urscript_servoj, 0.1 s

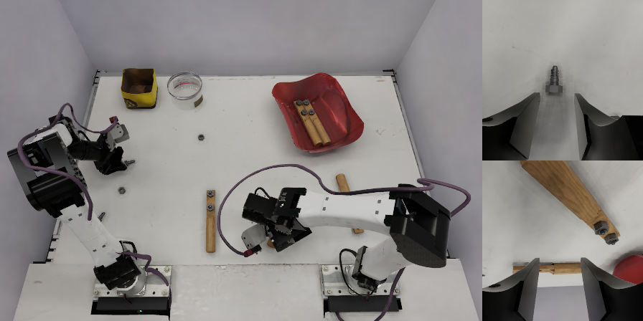R joints 66 87 50 -55 14 -46, 144 -141 80, 20 -12 -97, 88 47 13, 48. L joints 28 114 73 -46 45 91, 360 393 41, 34 -61 -71, -87 -50 1, 42. Camera -164 18 978, 49 0 -87, -1 -100 0
servoj([1.1591, 1.5197, 0.8790, -0.9533, 0.2445, -0.7972]) # right
rq_move(124) # right
servoj([0.4944, 1.9889, 1.2751, -0.8079, 0.7910, 1.5922]) # left
rq_move(139) # left

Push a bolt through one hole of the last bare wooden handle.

servoj([1.0600, 1.4628, 0.8317, -0.9538, 0.2008, -0.6504]) # right
rq_move(123) # right
rq_move(136) # left
